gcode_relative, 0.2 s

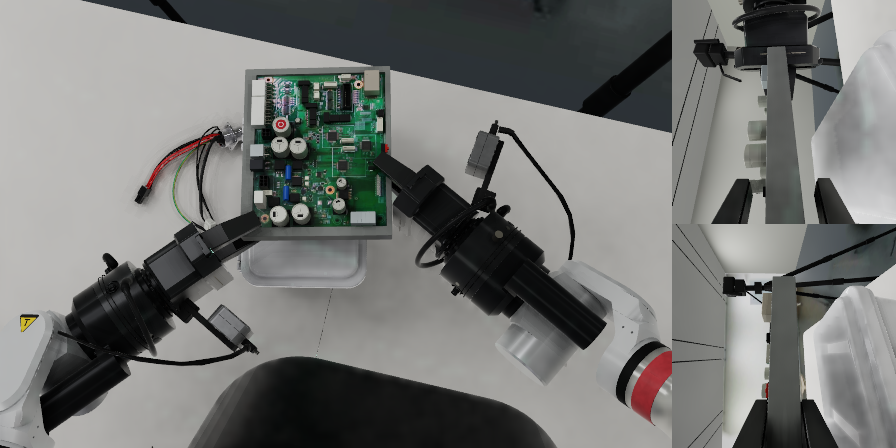R 399 9 215, 46 89 -9, -4 -8 -100, 22. L 306 135 210, 67 -74 -2, -5 -3 -100, 44. Camera 178 9 1075, 17 4 -98, 24 -97 0

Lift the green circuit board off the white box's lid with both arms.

T1 G91 G1 X0.0 Y0.0 Z0.0 A0.0 B0.0 C0.0 S0.0
T2 G91 G1 X0.4 Y-0.1 Z0.1 A-0.8 B-0.7 C0.5 S0.0
